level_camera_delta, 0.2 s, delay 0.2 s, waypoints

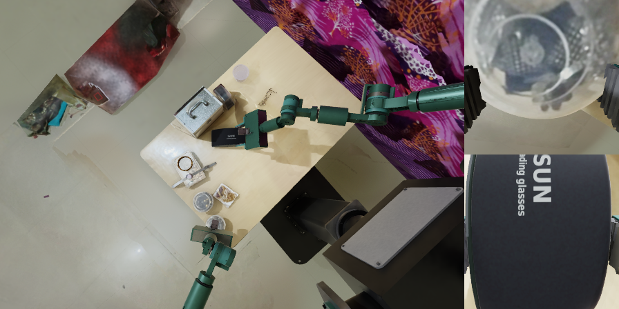R 29 1103 230, -54 84 -2, -3 0 100, 79. L -77 1116 -178, 0 100 1, 98 0 -18, 65. Camera 1142, 0 99 13, 100 0 0

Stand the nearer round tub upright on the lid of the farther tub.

R500500500499500501501 L500494500500500501495
